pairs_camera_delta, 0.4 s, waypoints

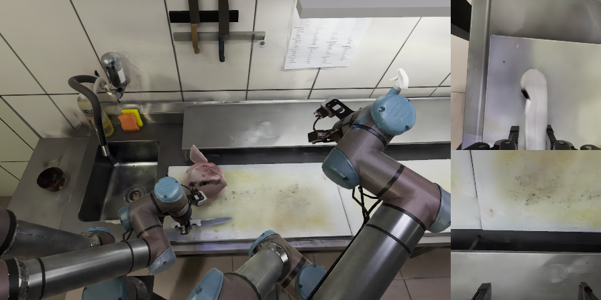R 311 -32 791, -2 11 99, -100 3 -2, 88. L -143 286 1014, 9 56 82, -10 -82 57, 28. Camera 1242, 0 -57 -82

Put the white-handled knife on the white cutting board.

L: position x=-1 y=+3 z=+5 rotation rx=-0.1 ry=-0.1 rz=+0.2 grip=-28
